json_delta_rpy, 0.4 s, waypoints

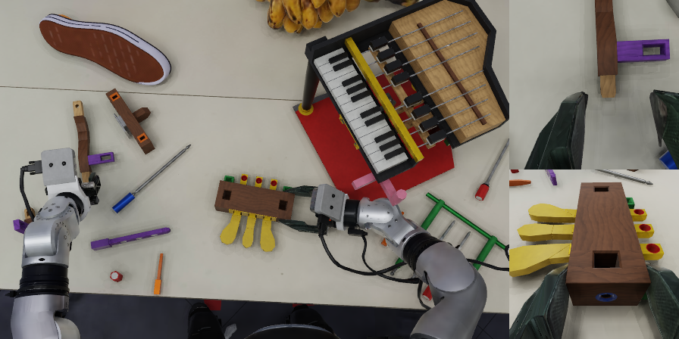R 309 -24 27, 19 93 -33, 98 -20 1, 50. L 359 347 54, 65 9 -75, 13 -99 -1, 44. Camera 87 38 933, 31 0 -95, -2 -100 0

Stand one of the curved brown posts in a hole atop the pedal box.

{"right": {"position": {"x": -0.2, "y": -0.9, "z": -2.0}, "rotation": {"roll": -0.4, "pitch": 0.2, "yaw": 0.1}, "grip": 0.08}, "left": {"position": {"x": 16.5, "y": 5.8, "z": -42.2}, "rotation": {"roll": -0.9, "pitch": 0.9, "yaw": 1.1}, "grip": 0.54}}
